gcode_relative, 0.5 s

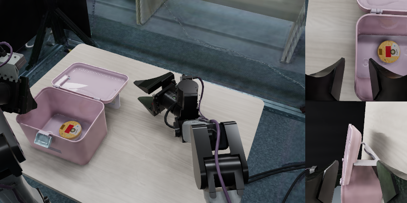R 480 219 95, 41 91 -8, 5 -11 -99, 68. L 255 477 135, 80 3 -61, 8 -99 6, 44. Camera -120 -113 771, 62 30 -73, 44 -90 0

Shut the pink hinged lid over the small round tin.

T1 G91 G1 X0.0 Y0.0 Z0.0 A0.0 B0.0 C0.0 S67.1
T2 G91 G1 X-0.4 Y0.0 Z-15.4 A0.1 B-0.1 C0.0 S30.1
